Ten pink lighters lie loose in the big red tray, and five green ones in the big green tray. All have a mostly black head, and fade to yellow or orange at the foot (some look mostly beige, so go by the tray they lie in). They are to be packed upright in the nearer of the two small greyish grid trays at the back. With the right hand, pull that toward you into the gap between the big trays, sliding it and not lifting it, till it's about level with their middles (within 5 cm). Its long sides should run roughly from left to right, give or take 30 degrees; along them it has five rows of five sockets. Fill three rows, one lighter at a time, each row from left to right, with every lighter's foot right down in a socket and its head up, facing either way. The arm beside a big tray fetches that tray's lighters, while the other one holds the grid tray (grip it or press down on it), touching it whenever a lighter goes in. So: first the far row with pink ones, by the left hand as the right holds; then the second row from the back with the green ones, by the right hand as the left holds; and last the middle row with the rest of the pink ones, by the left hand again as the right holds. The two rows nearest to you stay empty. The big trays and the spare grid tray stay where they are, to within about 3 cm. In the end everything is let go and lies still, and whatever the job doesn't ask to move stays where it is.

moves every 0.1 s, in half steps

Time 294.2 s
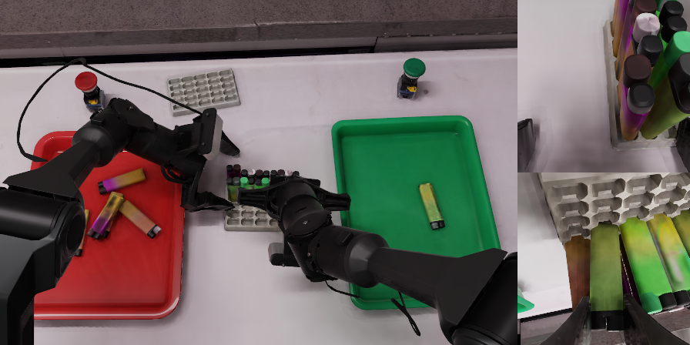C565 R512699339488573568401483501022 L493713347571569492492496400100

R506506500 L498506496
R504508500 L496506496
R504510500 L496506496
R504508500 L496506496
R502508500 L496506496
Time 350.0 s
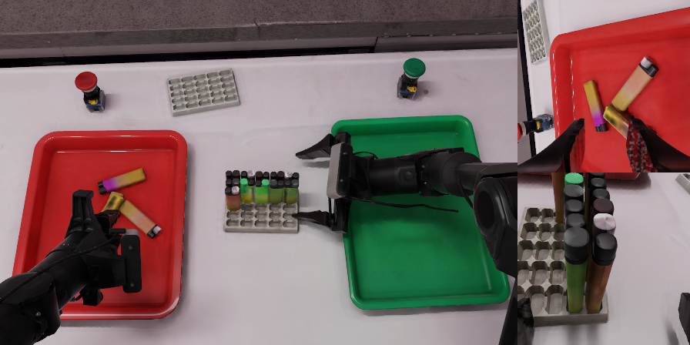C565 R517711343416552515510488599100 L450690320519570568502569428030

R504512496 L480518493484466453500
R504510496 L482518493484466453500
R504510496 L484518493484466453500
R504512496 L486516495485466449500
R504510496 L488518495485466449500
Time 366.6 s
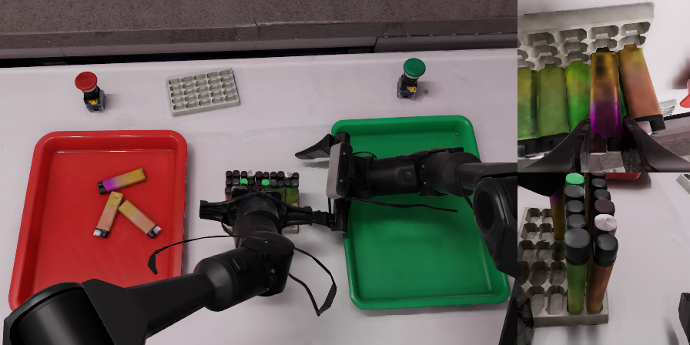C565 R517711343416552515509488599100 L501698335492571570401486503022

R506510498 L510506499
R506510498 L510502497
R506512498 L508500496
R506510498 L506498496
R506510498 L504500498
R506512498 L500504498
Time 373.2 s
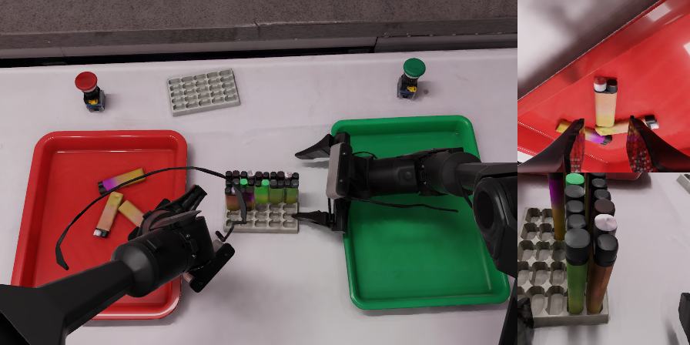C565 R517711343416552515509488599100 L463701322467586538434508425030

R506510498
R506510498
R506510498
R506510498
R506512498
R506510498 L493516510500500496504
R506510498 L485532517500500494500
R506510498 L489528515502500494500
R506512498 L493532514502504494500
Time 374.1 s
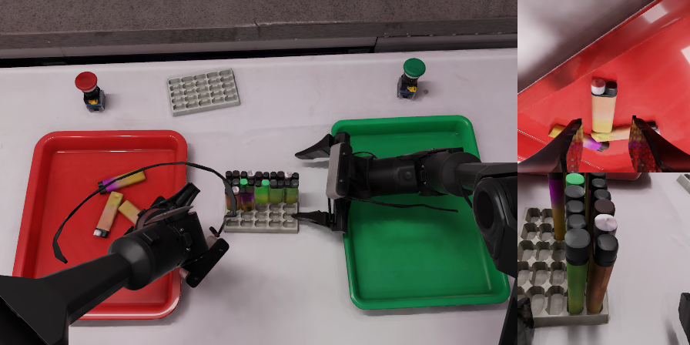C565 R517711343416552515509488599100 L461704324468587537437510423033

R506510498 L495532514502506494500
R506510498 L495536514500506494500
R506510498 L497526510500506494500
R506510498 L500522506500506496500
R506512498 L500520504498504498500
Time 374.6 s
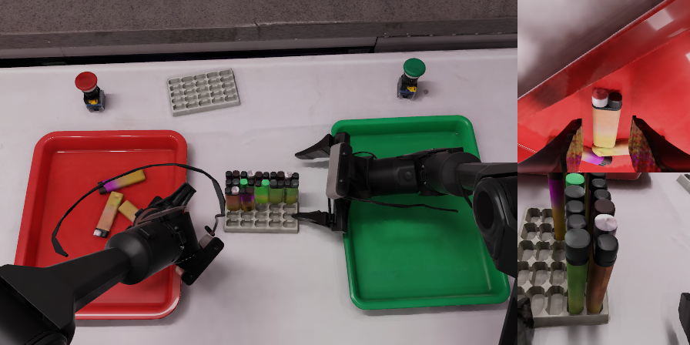C565 R517711343416552515509488599100 L459709326470588537436511424033

R506510498 L500522504
R506510498 L500522502
R506510498 L504520504498504500500
R506510498 L504518504
R506510498 L504514504
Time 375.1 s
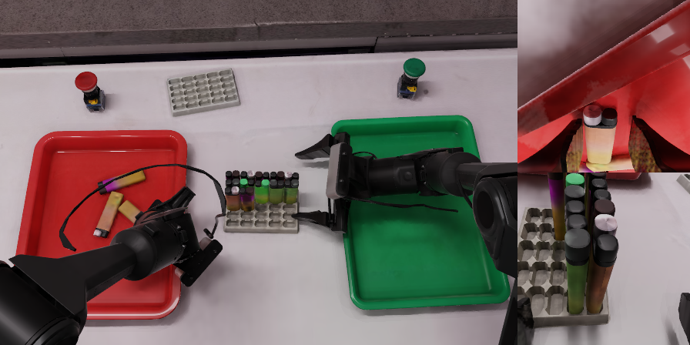C565 R517711343416552515509488599100 L458713326469588535436508423033

R506510498 L506506506
R506512498 L506502504
R506512498 L508502504
R506510498 L508502504
R506510498 L506502502
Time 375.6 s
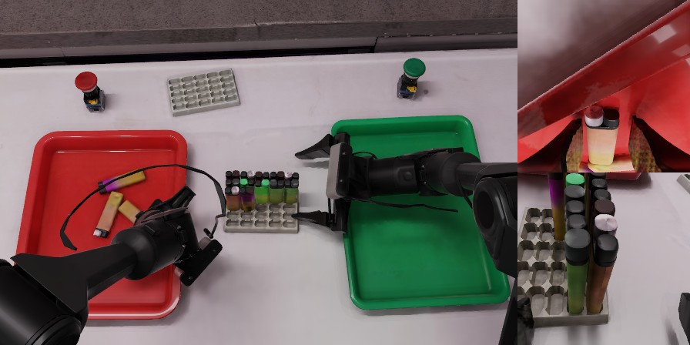C565 R517711343416552515509488599100 L458713327469588536436508424033

R506510498 L506502502
R506512498 L506502500
R506512498 L504502498
R506510498
R506510498
R506510498
R506510498
R506512498
R506512498 L500502498498500500493
R506510498 L500502498498500500493
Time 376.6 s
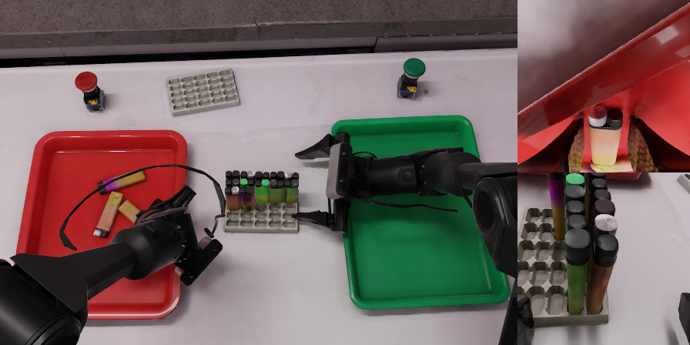C565 R517711343416552514509488599100 L459713327470588536435509424030

R506510498 L500502498498500500486
R506510498 L498500498498500500486
R506512498 L498500498498500500487
R506510498 L498500498500500500487
R506510498 L498500500500500500493
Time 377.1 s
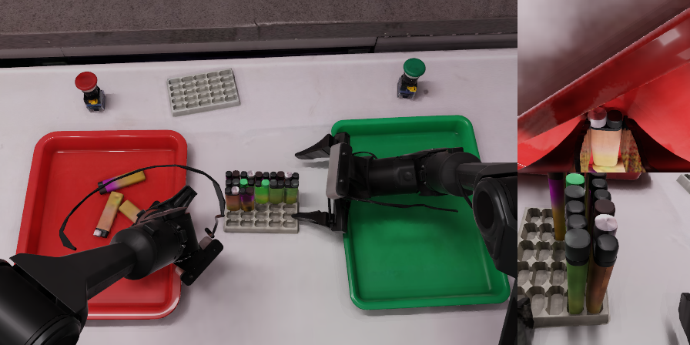C565 R517711343416552514509488599100 L459714327471588537435509425022

R506510498 L498500500500500500493
R506510498 L498492498500498500493
R506510498 L498484498
R506510498 L498478500
R506512498 L498470500
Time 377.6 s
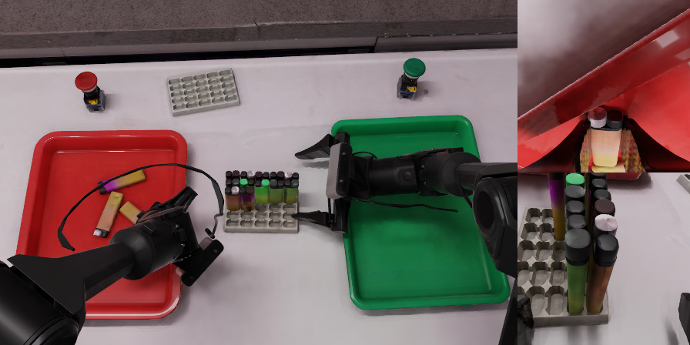C565 R517711343416552514509488599100 L459713327472589535435509425022

R506510498 L500454502505492488490
R506510498 L500440506511486477490
R506510498 L502440506512478467490
R506510498 L506450506512476461490
R506512498 L512456505510476458490
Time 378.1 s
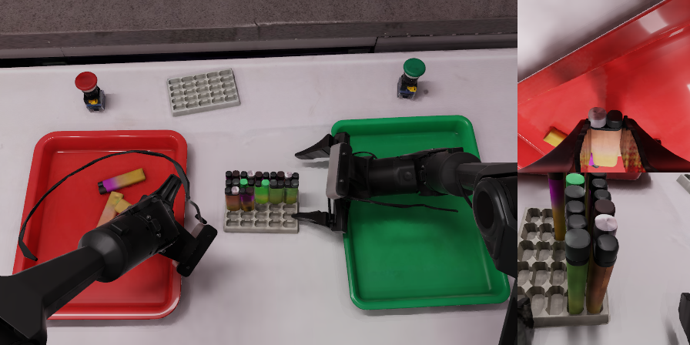C565 R517711343416552514509488599100 L459705326483592536448523418022

R506512498 L516458507512476457490
R506510498 L522456509512476455490
R506510498 L526456509515476453490
R506512498 L529452512517476453490
R506510498 L531452514519478453490
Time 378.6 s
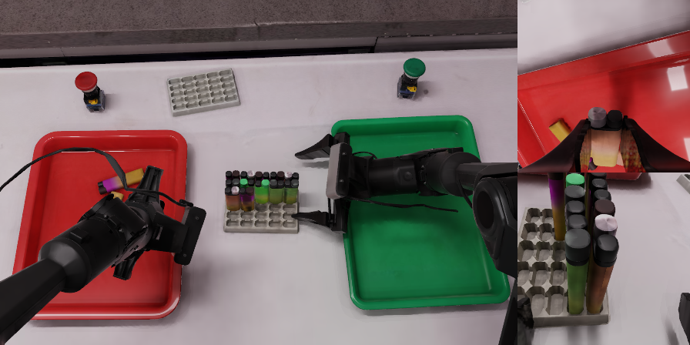C565 R517711343416552514509488599100 L462699325502592540472539412022

R506510498 L535448516519478451490
R506512498 L539446516521478451490
R506510498 L543444518521476449490
R506510498 L545442520523476449490
R506512498 L547440523525476449490
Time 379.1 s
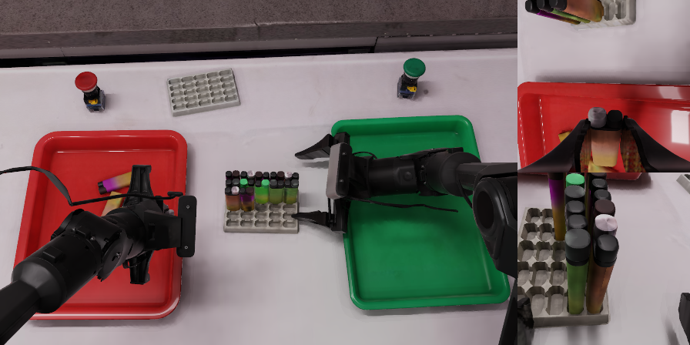C565 R517711343416552514509488599100 L468693324521585547499549413022

R506510498 L549436523525474449490
R506510498 L553434525525474449490
R506510498 L557432523525474447490
R506512498 L561434523523472445490
R506510498 L561434523523472443490
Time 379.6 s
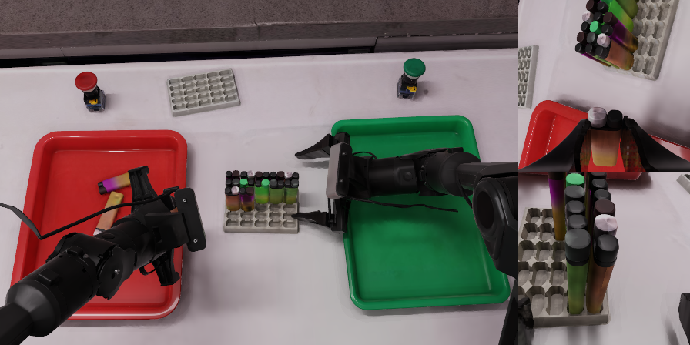C565 R517711343416552514509488599100 L476687324534574558527552419022

R506510498 L563434525521472443490
R506510498 L563434525519472443490
R506510498 L565436524517472443490
R506510498 L567442524517472443490
R506510498 L569450524515466445490
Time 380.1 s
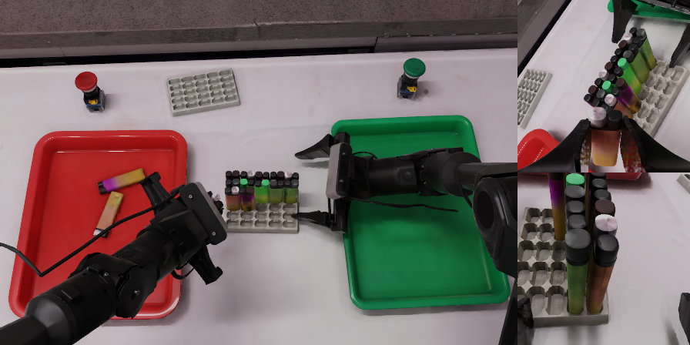C565 R517711343416552514509488599100 L488682324544559568555541428022

R506510498 L567456524513462449490
R506510498 L565462526512458455490
R506510498 L561462529514454459490
R506510498 L554466531516450465490
R506510498 L548470531514446469490
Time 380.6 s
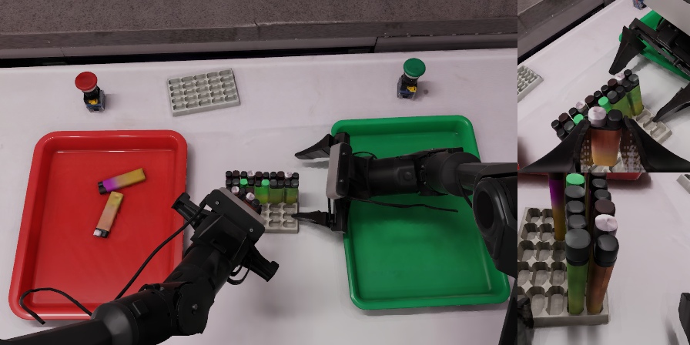C565 R517711343416552514509488599100 L499684325539551577579525444022

R506510498 L538476530513444475490
R506510498 L531480528511444479490
R506512498 L521484525509444484490
R506510498 L515484523509448486490
R506510498 L507476518511462491490
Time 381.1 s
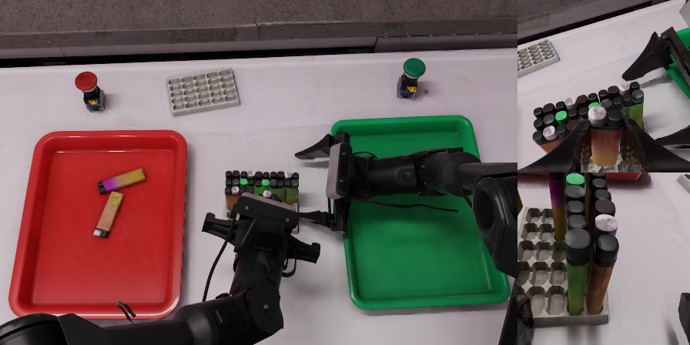C565 R517711343416552514509488599100 L506689327512550586597514478022

R506510498 L503476518512472495490
R506512498 L503474518512480497490
R506510498 L505474518512484499490
R506510498 L507474518512486499490
R506510498 L507474516512486499490
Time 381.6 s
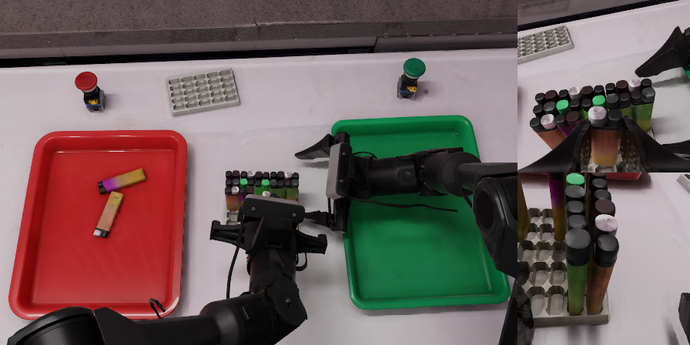C565 R517711343416552514509488599100 L506692329501551586599513491022

R506510498 L507472516512486499490
R506510498 L505466514514490501490
R506510498 L505462512514494501490
R506510498 L505458512514498501490
R506512498 L505456512514500499490
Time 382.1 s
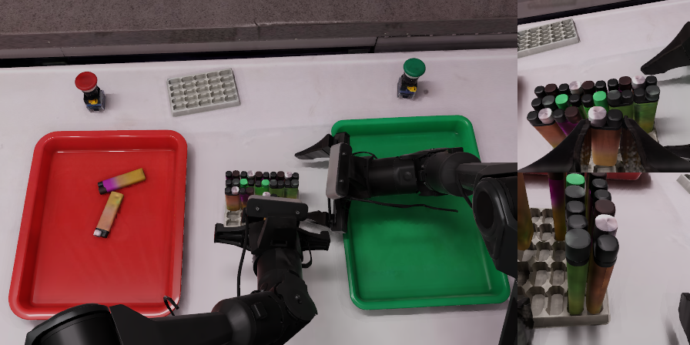C565 R517711343416552514509488599100 L506694329496552585599513496022

R506510498 L505456512516500499490
R506510498 L505456512516500499490
R506512498 L507460510514500499490
R506510498 L508470506510502499490
R506510498 L504480504506502498490
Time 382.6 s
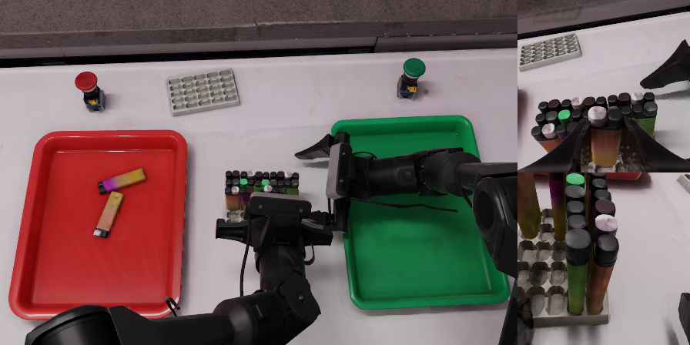C565 R517711343416552514509488599100 L507690330496548588599514497022

R506510498 L502488502
R506510498 L500494500
R506510498
R506512498
R506510498
R506510498
R506512498 L498516502504492500490
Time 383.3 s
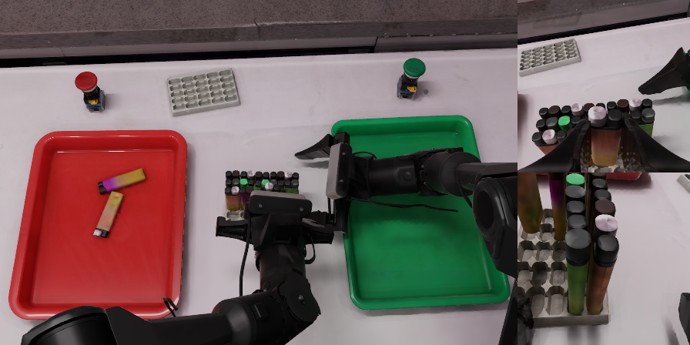C565 R517711343416552514509488599100 L507689331497546589599513497022

R506512498 L496528502508484498490
R506510498 L496532504508482498490
R506510498 L498534504504490500490
R506512498 L498530506
R506510498 L498528506
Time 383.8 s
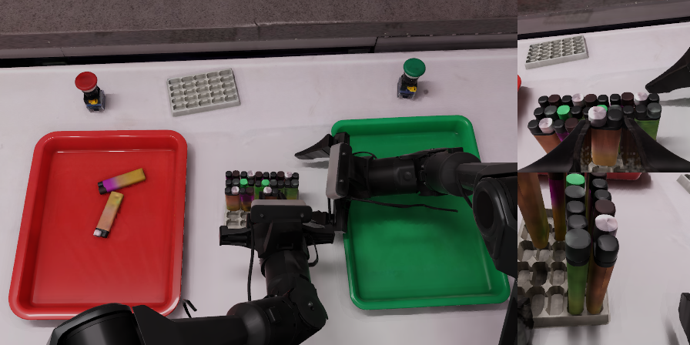C565 R517711343416552514509488599100 L507693331491543590599512504022

R506510498 L498522506
R506510498 L493522510
R506512498 L489522511
R506510498 L487524513
R506510498 L487522511
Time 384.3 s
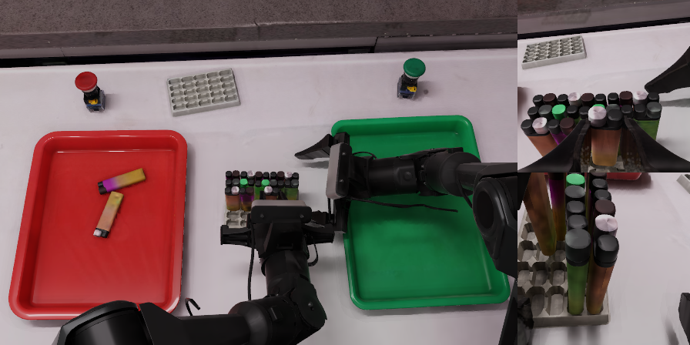C565 R517711343416552514509488599100 L507694332491541591599511504022

R506512498 L490522507
R506510498 L492520504
R506510498 L492520502
R506512498 L492520502
R506512498 L492518502
R506510498 L492516502
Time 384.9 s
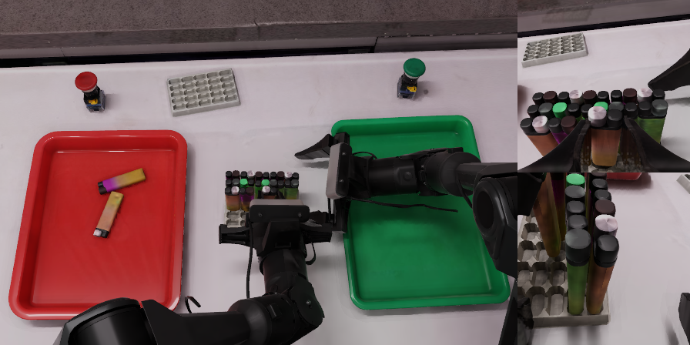C565 R517711343416552514509488599100 L506696333491542590599512504022

R506510498 L494510502
R506510498 L496504500
R506510498 L500502500
R506512498
R508510498
R506510498
R506510498
R508510498 L500500502
R508510498 L498500502
R506510498 L498504502
R506510498 L498506502
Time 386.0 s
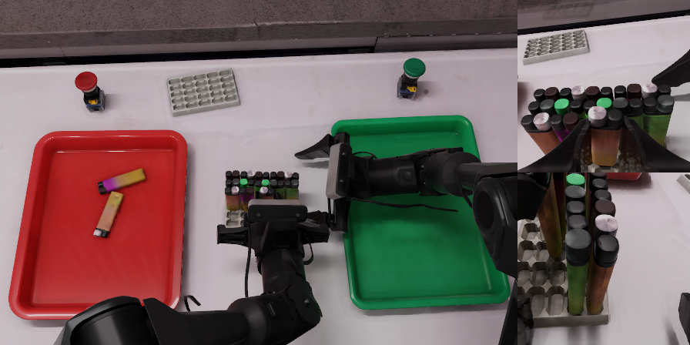C565 R517711343416552514509488599100 L505697333491543590599513505022

R506510498 L502506500
R506510498 L504506500
R508510498 L508504500
R506510498 L512504499
R506510498 L512504499
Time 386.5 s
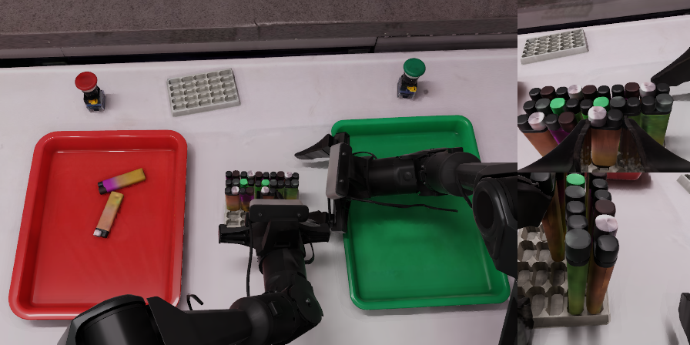C565 R517711343416552514509488599100 L506698334490542590599513505022

R506512498 L508502498
R506510498 L506504498
R508510498 L504504498
R508510498 L502508498
R506510498 L500512498
R506512498 L498514498
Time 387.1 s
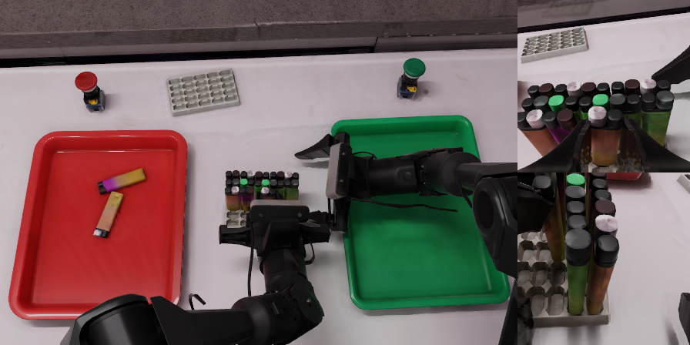C565 R517711343416552514509488599100 L506699334490542590599513505022

R508510498 L496510498
R506510498 L496504500
R506512498 L496502500
R508510498
R508510498
